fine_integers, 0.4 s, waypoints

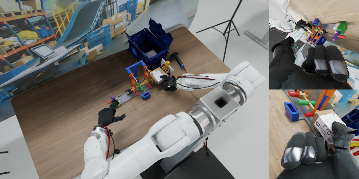R 415 -151 85, 97 24 1, 1 -6 100, 24, tips -12 -121 190, -10 -164 191, -19 -128 102, 4 -122 105, 16 -120 95. L 317 253 216, -13 -94 -33, 98 -17 8, 64, tips -37 96 196, -36 178 201, -21 118 118, -1 114 120, 10 115 110. Camera -109 453 1187, 43 -31 -85, -58 -81 0
41533,-15110,8537,11276,13596,14366,2421,-1224,-12099,19037,-1033,-16448,19066,-1886,-12757,10214,413,-12151,10488,1628,-12013,9481,31727,25292,21634,16123,12842,-10626,6425,-3713,9598,19640,-3579,17834,20127,-2072,11832,11846,-149,11371,12000,977,11491,11015

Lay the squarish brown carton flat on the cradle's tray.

41538,-15094,7905,11325,13561,14395,1290,-1236,-12089,19042,-1039,-16456,19070,-1887,-12757,10213,409,-12151,10483,1627,-12013,9480,31735,25290,21631,16114,12840,-10626,6635,-3672,9619,19636,-3556,17807,20126,-2072,11832,11846,-144,11369,12009,983,11487,11025
